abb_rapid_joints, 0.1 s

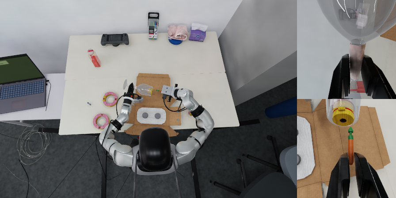R joints -68 -59 37 -6 29 47 52, 353 -83 157, 37 59 -72, 93 -28 25, 7. L joints -41 44 -47 -2 35 29 7, 415 112 129, 97 -25 -5, -6 -1 -100, 14. Camera 34 27 1016, 31 -1 -95, -4 -100 0
T_ROB_R: MoveAbsJ [-67.7,-59.1,36.9,-5.6,28.6,47.3,52.3], vmax, fine, tool0;
T_ROB_R: g_MoveTo 6.8;
T_ROB_L: MoveAbsJ [-41.3,44.5,-47.5,-1.9,34.6,29.4,6.6], vmax, fine, tool0;
T_ROB_L: g_MoveTo 13.6;

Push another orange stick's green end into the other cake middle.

T_ROB_R: g_MoveTo 0.0;
T_ROB_L: MoveAbsJ [-42.5,43.0,-47.1,-4.2,36.0,33.6,6.3], vmax, fine, tool0;
T_ROB_L: g_MoveTo 0.0;
